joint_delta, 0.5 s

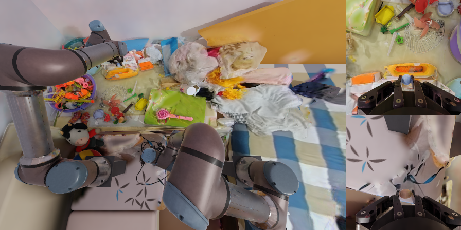R joints 157 -34 111 -168 -90 148, 82 130 437, 0 0 -100, 98 18 0, 39. L joints 81 -37 71 -123 -90 -17, 777 436 618, 1 0 -100, -16 99 0, 30. Camera 73 2 1429, 32 0 -95, 0 -100 0

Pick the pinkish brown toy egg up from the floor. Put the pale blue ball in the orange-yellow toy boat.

R500574467458500500468 L486567517417500488478
